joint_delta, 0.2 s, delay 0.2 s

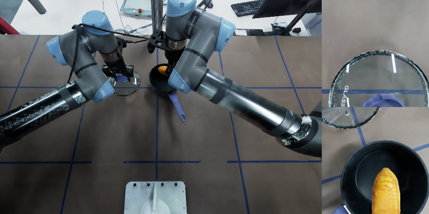R joints 44 -34 71 -92 119 -16, 607 -78 150, 0 0 -100, 94 -33 0, 34. L joints -45 -137 -73 -96 -121 -54, 602 167 95, 0 0 -100, -2 -100 0, 62. Camera 226 -18 695, 35 -1 -94, -1 -100 1

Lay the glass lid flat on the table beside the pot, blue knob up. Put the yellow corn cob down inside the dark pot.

R494532446527497505466 L510500533463507490461
